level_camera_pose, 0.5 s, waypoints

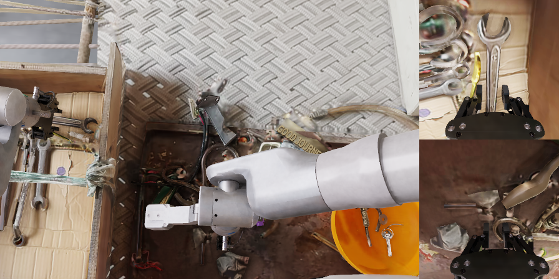R 27 971 124, 0 100 0, 5 0 100, 19. L -319 932 345, 5 96 26, 16 -26 95, 29. Camera 988, 0 95 31, 100 0 0
R507743281500600500505500600019 L420733336505596526516474595029

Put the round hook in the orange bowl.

R507744281500600500505500600019 L420733336505596526515474595030
